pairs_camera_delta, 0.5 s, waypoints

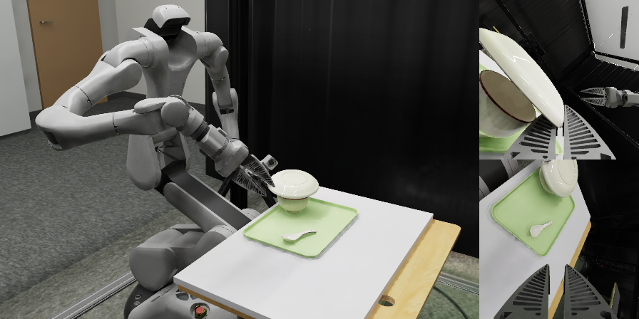R 75 78 1328, 72 61 32, 68 -71 -17, 27. L 112 86 1640, 25 12 -96, -69 -67 -27, 10. Base. Camera 750, 0 -94 -34

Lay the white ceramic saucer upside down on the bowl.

R: rotation rx=+0.0 ry=+0.0 rz=+0.0 grip=+1 | L: position x=-9 y=+22 z=+5 rotation rx=-1.5 ry=+0.2 rz=+0.6 grip=-10
